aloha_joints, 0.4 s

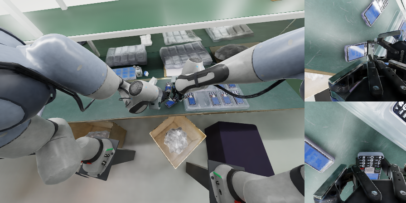R joints 5 31 26 -120 -2 144 -106, 466 -68 20, -15 14 -98, -69 -72 0, 50. L joints -41 14 -1 -149 7 198 86, 414 -1 105, 41 -40 -82, 59 -57 57, 3. Camera 57 -7 714, 45 16 -88, 19 -98 -8
[-0.707, 0.238, -0.024, -2.608, 0.115, 3.457, 1.497, 0.03, 0.083, 0.545, 0.459, -2.096, -0.036, 2.521, -1.852, 0.57]

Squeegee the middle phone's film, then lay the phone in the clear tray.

[-0.738, 0.307, -0.011, -2.566, 0.086, 3.493, 1.509, 0.00, 0.093, 0.561, 0.452, -2.080, -0.042, 2.525, -1.848, 0.10]
